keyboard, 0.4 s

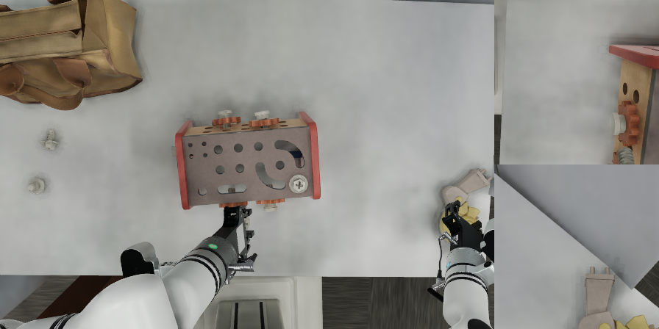R 417 765 -201, 43 85 31, 71 -11 -69, 50. L -3 654 -184, 27 96 4, -10 -2 99, 31. Camera 858, 0 99 -13, 100 0 0

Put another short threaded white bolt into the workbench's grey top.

L> d32 r9 w40 q1 l7 x13
